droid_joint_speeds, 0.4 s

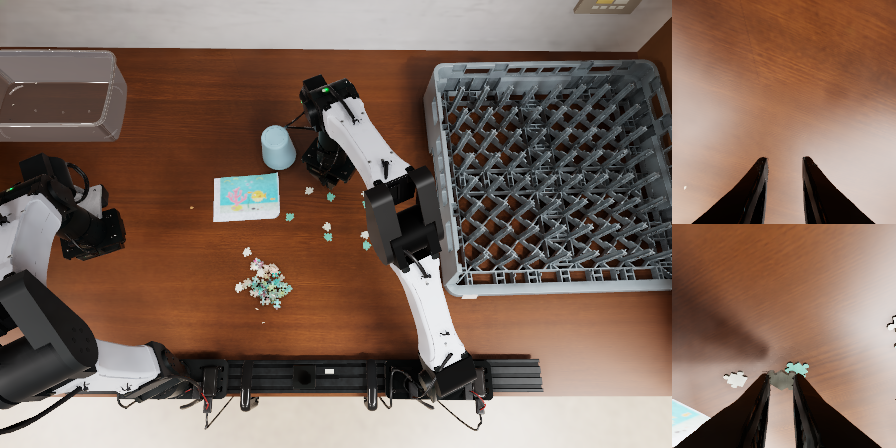R joints 26 143 125 -80 -7 53, 397 -39 34, -18 6 -98, -48 -88 3, 17. L joints 27 94 61 -57 -1 7, 245 378 71, 0 1 -100, 35 -94 -1, 24. Camera 32 -45 885, 30 -1 -95, 0 -100 1

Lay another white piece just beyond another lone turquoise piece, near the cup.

[0.00, 0.03, -0.05, 0.06, 0.00, -0.01, 0.86, 0.00, 0.00, 0.00, 0.00, 0.00, 0.00, 0.75]
